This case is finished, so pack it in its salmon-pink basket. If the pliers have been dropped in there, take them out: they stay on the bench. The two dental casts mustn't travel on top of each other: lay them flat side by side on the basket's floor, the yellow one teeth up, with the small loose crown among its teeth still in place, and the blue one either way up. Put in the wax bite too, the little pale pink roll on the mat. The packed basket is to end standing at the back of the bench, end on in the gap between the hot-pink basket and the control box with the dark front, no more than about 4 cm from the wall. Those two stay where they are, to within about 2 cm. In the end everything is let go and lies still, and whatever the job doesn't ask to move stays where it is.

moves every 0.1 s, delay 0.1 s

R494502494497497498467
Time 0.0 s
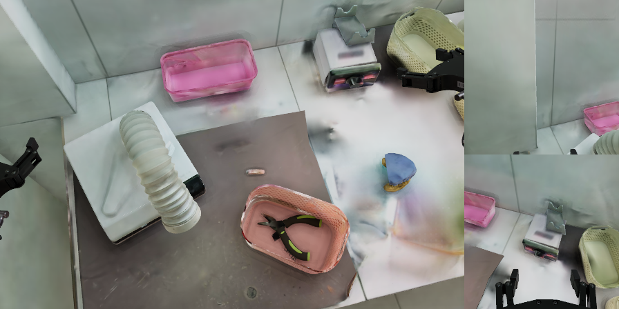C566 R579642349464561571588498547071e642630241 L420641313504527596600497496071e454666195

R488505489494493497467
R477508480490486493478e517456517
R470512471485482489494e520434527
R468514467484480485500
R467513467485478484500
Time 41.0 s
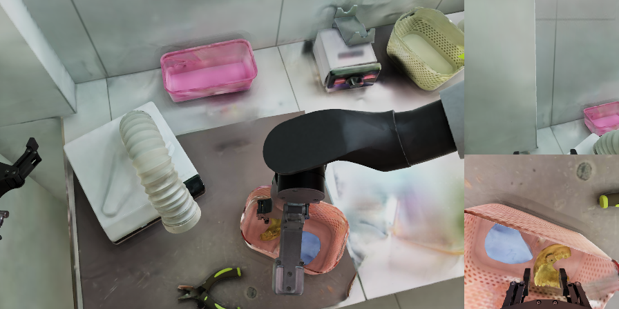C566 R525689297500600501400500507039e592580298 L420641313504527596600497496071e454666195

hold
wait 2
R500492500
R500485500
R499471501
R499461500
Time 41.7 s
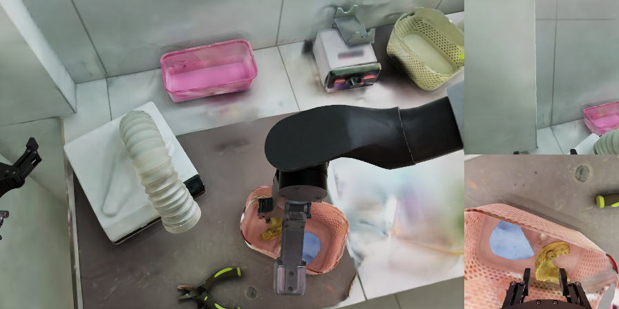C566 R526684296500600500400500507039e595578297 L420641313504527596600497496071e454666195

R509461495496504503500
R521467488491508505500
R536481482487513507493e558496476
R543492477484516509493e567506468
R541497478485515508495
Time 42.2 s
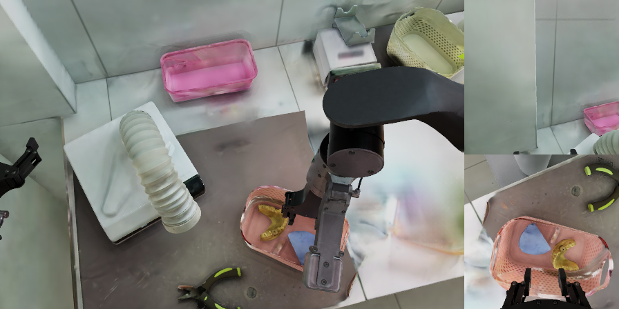C566 R536670289492599485402495521035e612573289 L420641313504527596600497496071e454666195

R533498482488514508500
R522499487492509505500
R514500492495506503500
R506500496498502502500
R502500499
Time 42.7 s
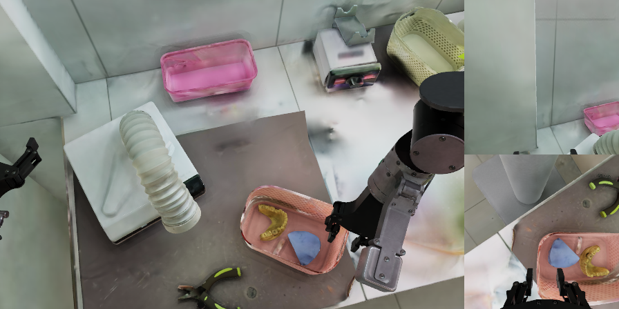C566 R548669282478594472408490538032e632579276 L420641313504527596600497496071e454666195

hold
hold
hold
R500508500
R501515500
R501521499500501499495
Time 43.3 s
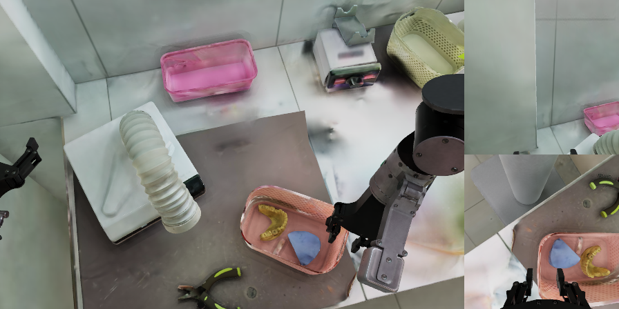C566 R549671282478594473408489538032e633580276 L420641313504527596600497496071e454666195

R500523499500501499495
R501522499499500500494e498515506
R501519499499500500494e500517504
R500511498499501500494
R500504499499501500494
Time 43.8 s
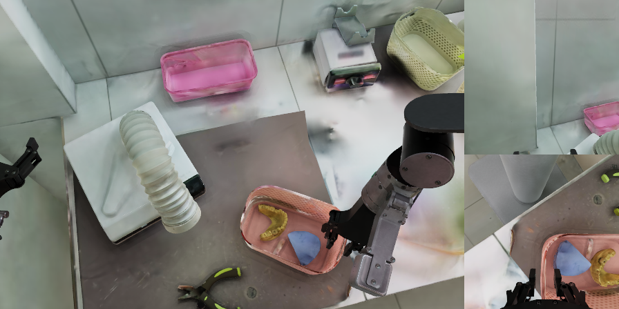C566 R549681282478594472408490538024e632584278 L420641313504527596600497496071e454666195

R500501501500500500494
R500501501500500500494
R500500500500500500494
R499500501500500500494
R499500501500500500495
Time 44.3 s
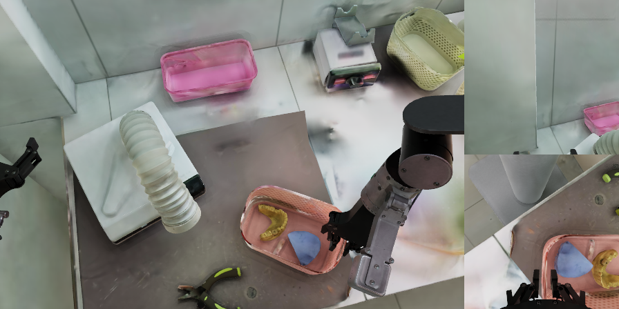C566 R549681282478593472408490539014e632585278 L420641313504527596600497496071e454666195

R500500500500500500495
R500500500500500500495
R500500500500500500495
R500501500500500500495
hold
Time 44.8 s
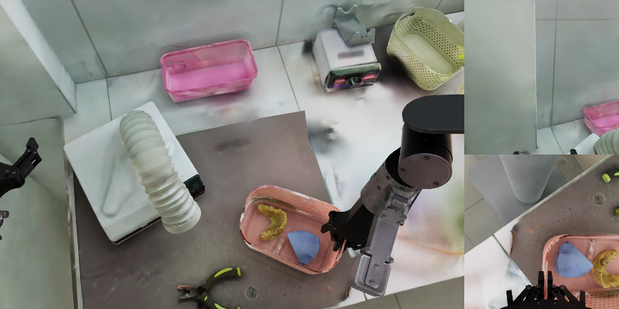C566 R549681282478594472408490539002e632585278 L420641313504527596600497496071e454666195

hold
R500494500
R500487500
R499484500
R498484501
R499490501
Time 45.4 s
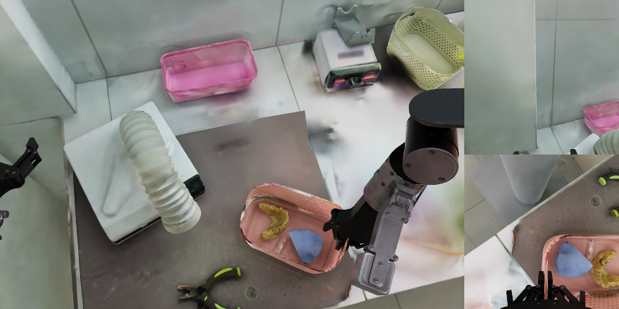C566 R549677282478593472408490539002e633584277 L420641313504527596600497496071e454666195

R499496501
hold
hold
R499499507500507500499
R498499515500513500499
R497499522501517500499
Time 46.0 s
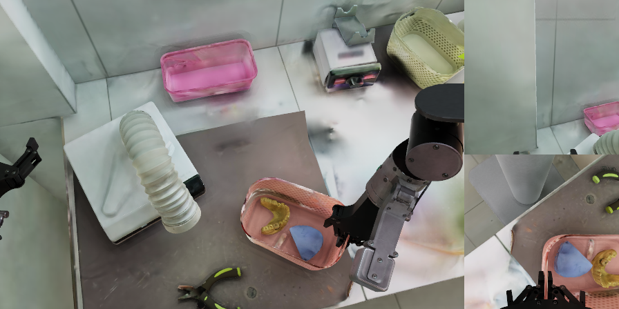C566 R549675283477594473411490544002e633584276 L420641313504527596600497496071e454666195

R497500525501520500499
R498500526500521501499
R498500527500521501499
R498500527500521500499
R498500526500520500499
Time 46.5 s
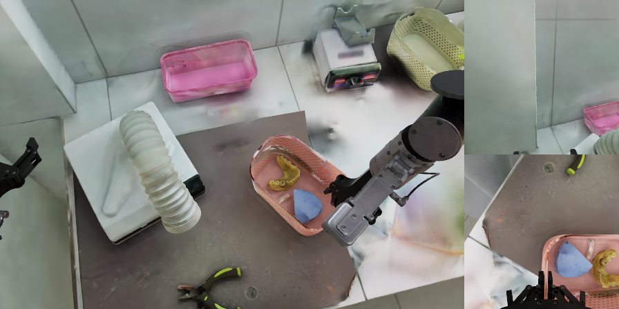C566 R547675295468593483432490573002e635585274 L420641313504527596600497496071e454666195

R498500526501520500499
R498500526501520500499
R498500525500520500499
R498500525500521500499
R497501526500518500499e497509505
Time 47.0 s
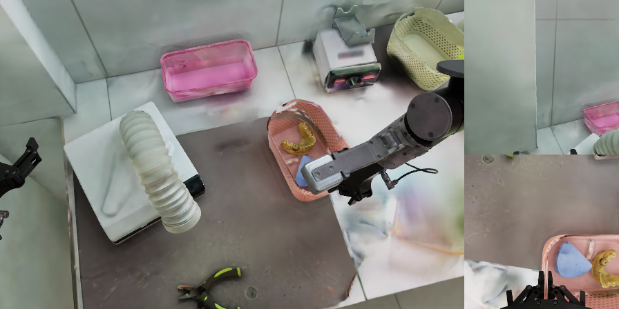C566 R546675308465593496464490593002e635586275 L420641313504527596600497496071e454666195

R496501526500516500499e495509507
R494502532500509500499
R492502536
R491502540
R491503540
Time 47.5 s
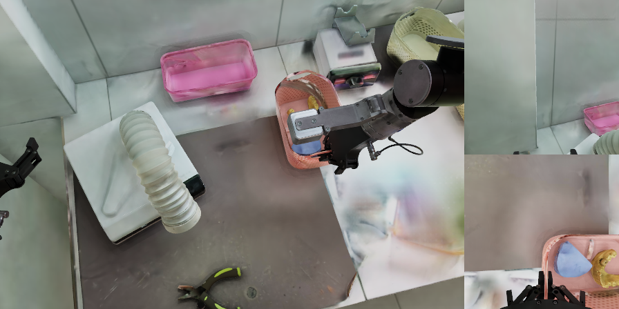C566 R544675324465594502481490598002e630588281 L420641313504527596600497496071e454666195

R491503541
R491503541
R490502540e475509518
R490502540e474511517
R490504536
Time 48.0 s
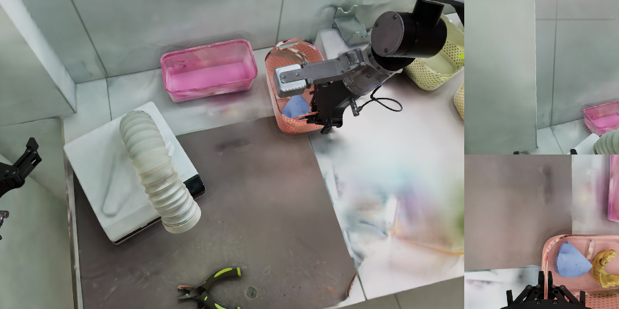C566 R540676344465594502481490598002e618589290 L420641313504527596600497496071e454666195

R492505533
R495507521
R498508511
R499510503
R500510502
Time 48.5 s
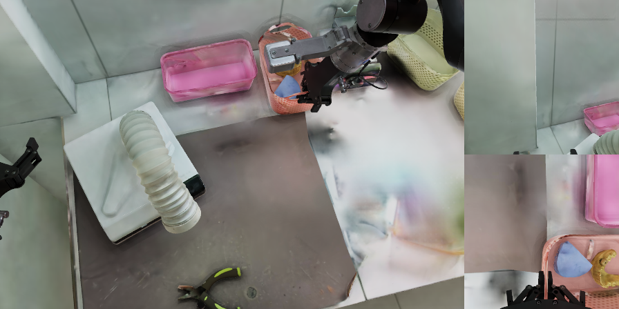C566 R537679354465594502481490598002e609592295 L420641313504527596600497496071e454666195

R500506501
R500503501
R501502501
R501502501
R501502501
R501502501
R501502501
R501502501
R501502501
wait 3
R501501501500500500521
R501501501500500500521
R500500500500500500516
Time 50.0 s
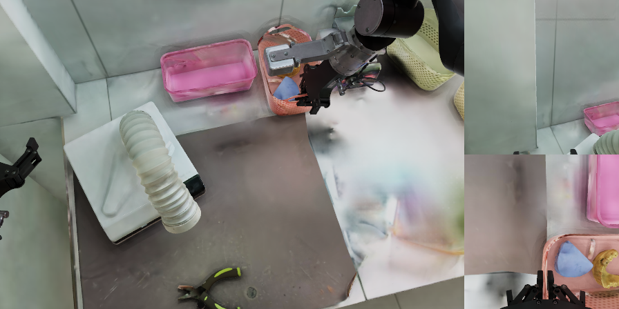C566 R537681355465593503481490598012e608593295 L420641313504527596600497496071e454666195

hold
hold
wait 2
R499492498
R499485498
R500477498
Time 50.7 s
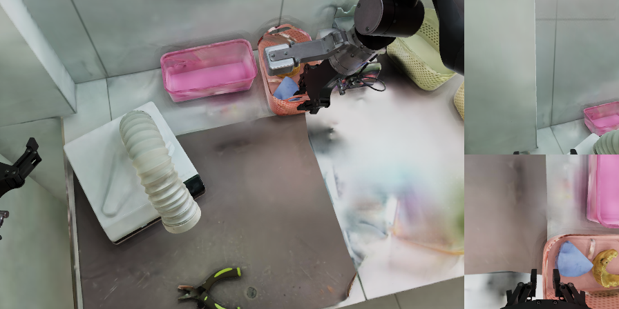C566 R537680354465594502481490598022e609592295 L420641313504527596600497496071e454666195

R501473498
R502471493
R503471488
R504472481
R504472478
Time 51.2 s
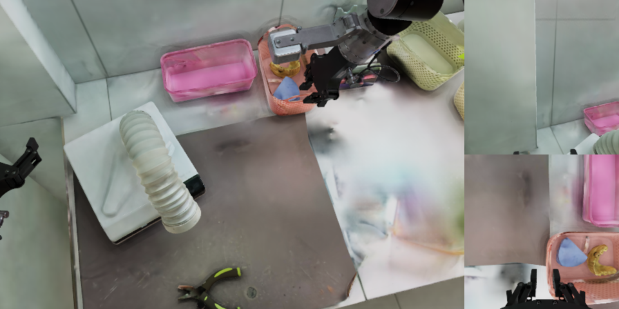C566 R538667350465594502481490598022e613587292 L420641313504527596600497496071e454666195

R503479482
R502485488
R502493494
R500496498
hold
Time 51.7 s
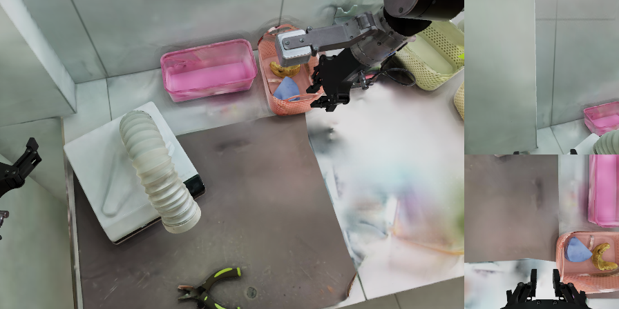C566 R539660344465594503481490598022e619583288 L420641313504527596600497496071e454666195

hold
hold
hold
hold
hold
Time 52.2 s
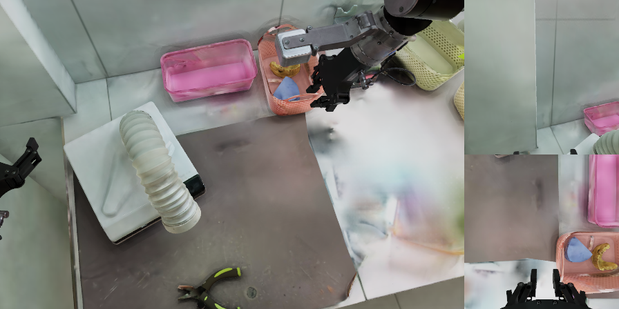C566 R539660344465594503481490598022e619583288 L420641313504527596600497496071e454666195

hold
hold
hold
hold
hold
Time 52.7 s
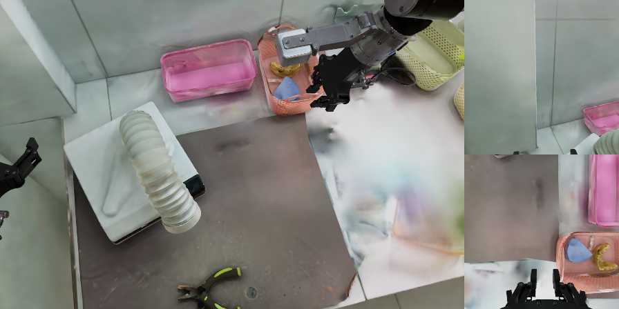C566 R539660344465593503481490598022e619583288 L420641313504527596600497496071e454666195

hold
hold
hold
hold
hold
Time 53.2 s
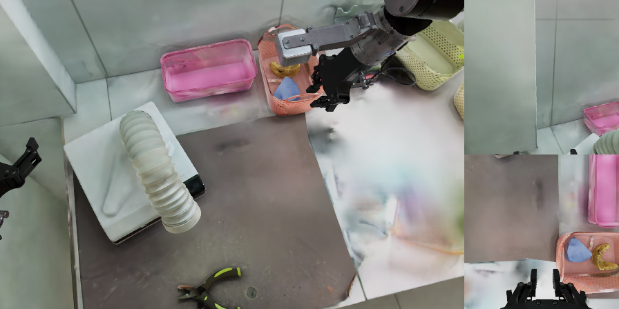C566 R539660344465593503481490598022e619583288 L420641313504527596600497496071e454666195

done
